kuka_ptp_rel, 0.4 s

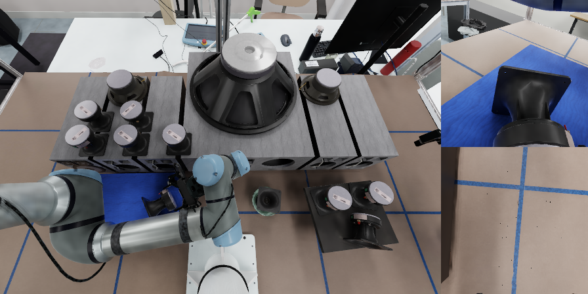R joints 87 -98 99 -86 133 2, 443 -808 186, 0 -3 -100, 7 -100 3, 87. L joints -18 -146 -88 -21 -103 169, 244 194 134, -28 80 -52, 84 47 26, 87. Camera 165 11 811, 39 -1 -92, -1 -100 1

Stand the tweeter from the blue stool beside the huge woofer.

R: GRIP(87.6)
L: PTP_REL {A1 0.13, A2 0.95, A3 -0.60, A4 -0.37, A5 -0.03, A6 -0.13}
L: GRIP(87.2)
